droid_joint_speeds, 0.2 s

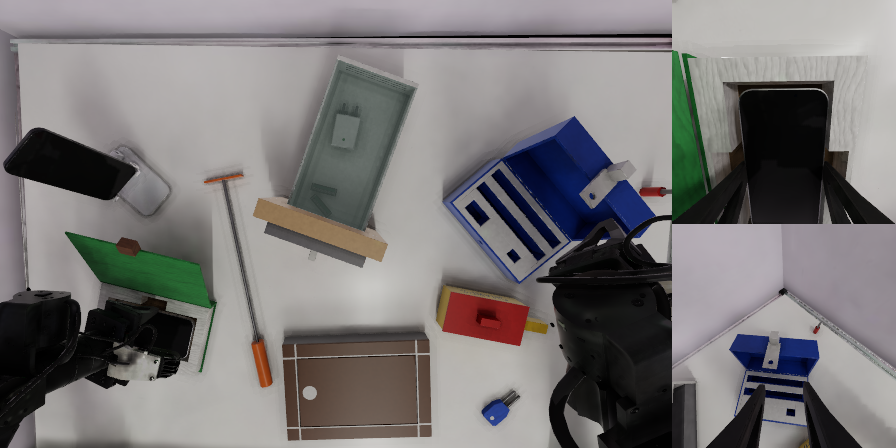R joints 27 121 114 -58 46 60, 487 -288 218, 58 -51 -64, -68 -74 -3, 40. L joints -3 108 65 -51 15 101, 306 342 28, -7 -24 -97, -97 25 1, 71. Camera 537 8 599, -8 2 -100, 0 -100 -2

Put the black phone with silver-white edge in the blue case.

[0.55, -1.05, -1.37, 0.85, 0.14, 0.06, 0.58, -0.20, 0.00, 0.49, -0.46, 0.29, -0.59, 0.37]
